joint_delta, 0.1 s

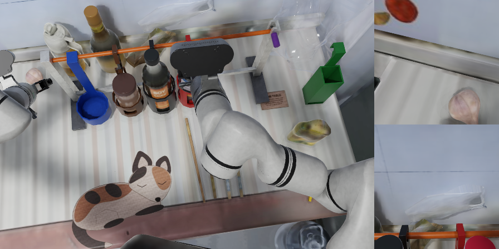R joints 87 97 -116 -89 35 87 62, 497 65 251, 74 28 -61, 35 -93 1, 38. L joints -20 -67 106 92 140 73 115, 423 494 61, 45 35 -82, 62 -78 0, 62. Camera 137 6 892, 31 7 -95, 21 -98 0

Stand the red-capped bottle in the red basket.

R493506494502494494503462 L500500500500500500500501
